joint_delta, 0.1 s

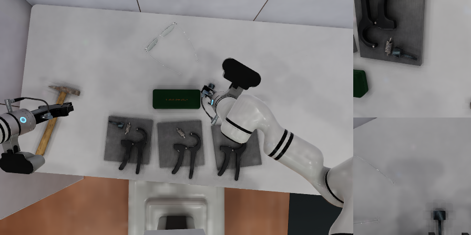R joints 57 99 -135 -73 45 69 91, 427 -121 77, 32 2 -95, -47 -86 -17, 35. L joints -18 -67 112 84 93 56 -11, 385 300 152, 33 -33 -88, 8 94 -33, 0. Camera 303 -5 868, 6 0 -100, -2 -100 0

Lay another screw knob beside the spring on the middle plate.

R503504501523505486484501
